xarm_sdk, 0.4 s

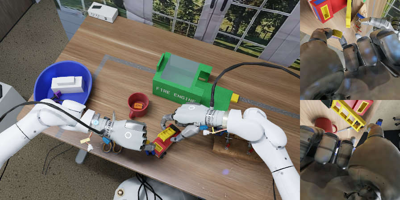R 427 59 170, -34 30 -89, -57 -82 -6, 38, tips -59 -138 234, -55 -185 235, -23 -142 136, -2 -144 133, 17 -151 126. L 364 120 157, 44 -31 -85, 25 -86 44, 16, tips -75 151 216, -76 177 219, -45 148 126, -24 150 123, -4 157 116. Camera 111 14 1034, 43 16 -89, 35 -94 0
right.set_servo_cartesian([426.8, 58.7, 170.4, -176.3, 26.7, -33.2])
right.set_gripper_position(339)
right.move_thumb(-59.0, -138.0, 234.3)
right.move_index(-55.1, -184.7, 235.4)
right.move_middle(-23.0, -142.2, 136.1)
right.move_ring(-2.2, -144.1, 132.9)
right.move_little(17.2, -150.5, 125.6)
left.set_servo_cartesian([364.3, 120.3, 157.1, 152.4, -17.3, 25.1])
left.set_gripper_position(141)
left.move_thumb(-74.6, 150.8, 216.4)
left.move_index(-75.9, 177.0, 218.8)
left.move_middle(-44.9, 147.8, 125.6)
left.move_ring(-24.0, 150.4, 123.2)
left.move_little(-4.4, 157.0, 116.0)

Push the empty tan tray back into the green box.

right.set_servo_cartesian([410.8, 27.7, 162.4, -175.9, 36.5, -46.0])
right.set_gripper_position(365)
left.set_servo_cartesian([379.4, 102.8, 167.7, 157.0, -29.5, 10.7])
left.set_gripper_position(0)
left.move_thumb(-74.8, 150.4, 216.6)
left.move_little(-4.5, 157.1, 115.9)
